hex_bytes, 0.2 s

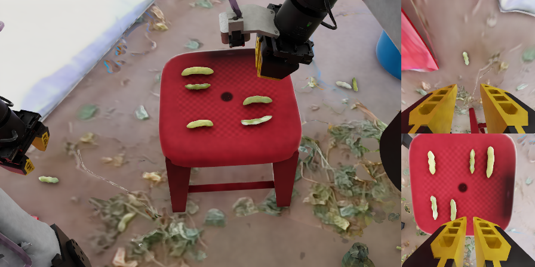R 77 417 392, -36 93 2, -4 -3 100, 11. L -365 576 333, 4 100 1, 28 -2 96, 39. Camera 687, -5 84 54, 100 6 0

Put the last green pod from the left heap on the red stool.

7F27F383481180080BE758267F08DB80B7FE74094A
